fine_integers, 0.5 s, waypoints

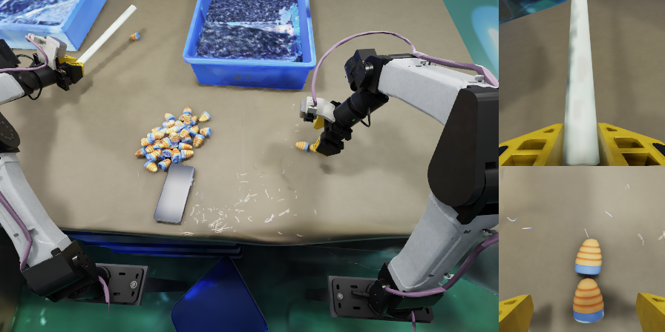R 372 -193 64, -1 44 -90, 99 -11 -7, 72. L 600 532 83, 86 -35 -37, -44 -87 -22, 21. Camera 3 -40 617, 45 4 -89, 5 -100 -2
37203,-19294,6421,-20734,-18218,-4109,7153,60003,53204,8292,24121,-7761,17204,2128

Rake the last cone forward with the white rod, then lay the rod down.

37694,-16854,2740,-21471,-17812,-5013,7170,64014,58281,5891,26609,-6931,16980,0
